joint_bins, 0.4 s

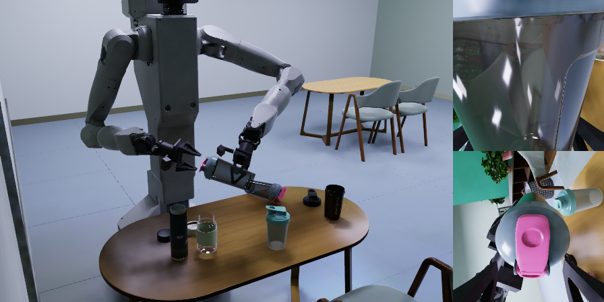R joints 14 -19 7 117 -119 -30 -30, 488 -85 351, 64 72 -27, -26 -13 -96, 59. L joints 56 50 -90 -102 -9 9 12, 584 32 302, 51 -65 -56, -57 23 -79, 78. Torso joints -243. Base. Head 0 64. Camera 1844 -677 932, -83 44 -34, 47 88 0

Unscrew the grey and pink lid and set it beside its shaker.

120 133 134 120 131 131 127 171 128 128 128 128 128 128 128 108 128 128 128 128 128 128
